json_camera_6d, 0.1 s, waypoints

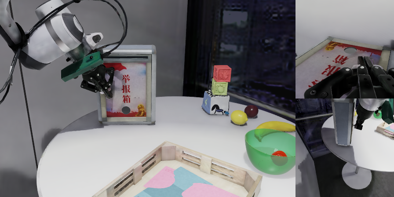R -134 -15 959, 44 73 52, -90 40 20, 6. Camera 473, 0 -93 -37
{"arm": {"position": [-0.134, -0.015, 0.959], "rotation": [0.057, 0.552, -0.832, -0.897, 0.395, 0.201], "gripper": 0.006}}

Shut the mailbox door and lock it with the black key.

{"arm": {"position": [-0.145, -0.014, 0.961], "rotation": [-0.001, 0.572, -0.820, -0.973, 0.189, 0.133], "gripper": 0.000}}
